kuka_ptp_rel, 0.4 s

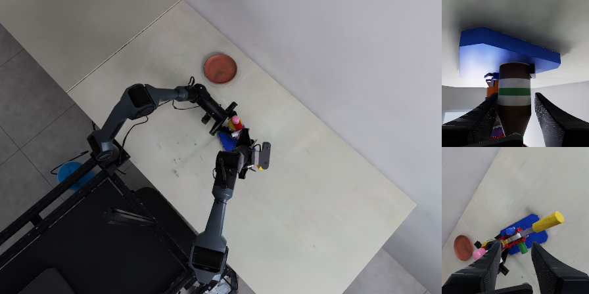R joints 34 96 -90 -15 63 90, 371 -111 260, 50 5 -86, -67 -61 -42, 42. L joints -13 135 -83 -81 52 -56, 439 21 61, 16 -83 -53, 98 19 0, 50. Camera 105 -255 1337, 18 20 -96, 73 -68 0

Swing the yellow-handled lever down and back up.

R: PTP_REL {A1 -8.49, A2 -3.97, A3 4.41, A4 12.42, A5 -2.22, A6 0.31}
R: GRIP(40.6)
L: GRIP(49.8)
